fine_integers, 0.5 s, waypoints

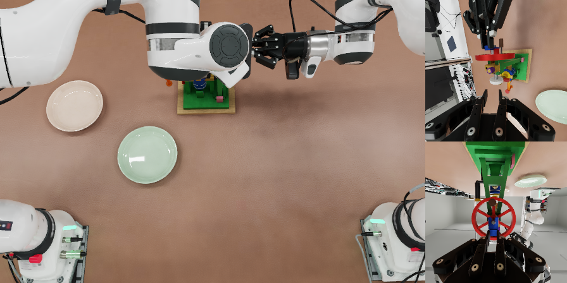R 486 -76 260, -1 100 0, -100 -1 -4, 20. L 445 47 306, 54 17 -82, -84 6 -54, 32. Camera -66 13 1039, 33 1 -94, -2 -100 -2
48649,-7557,26019,-12303,11728,11852,1958,44542,4714,30554,-18200,18330,-3695,3151

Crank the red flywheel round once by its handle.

48560,-7458,25681,-12339,11784,11842,4008,44483,4681,30557,-18244,18287,-3714,3161
